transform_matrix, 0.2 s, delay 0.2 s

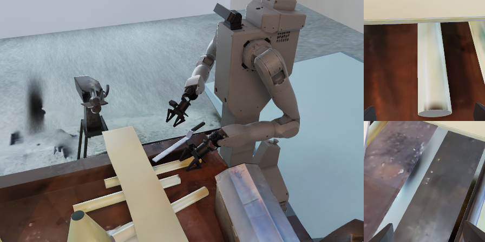R 406 -72 160, 72 33 -61, 42 -91 1, 57. L 447 258 127, 85 4 -53, 3 -100 -3, 80. Camera 944 1553 1343, -29 -77 -56, -94 35 0
right matrix: 0.547 0.419 0.725 0.406 0.261 -0.908 0.328 -0.072 0.796 0.010 -0.606 0.160; gripper: 0.057
left matrix: 0.528 0.030 0.848 0.447 -0.012 -0.999 0.043 0.258 0.849 -0.033 -0.528 0.127; gripper: 0.080

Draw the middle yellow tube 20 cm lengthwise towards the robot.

right matrix: 0.547 0.419 0.725 0.406 0.261 -0.908 0.328 -0.071 0.796 0.010 -0.606 0.160; gripper: 0.058
left matrix: 0.680 0.052 0.731 0.451 0.036 -0.999 0.037 0.250 0.732 0.001 -0.681 0.080
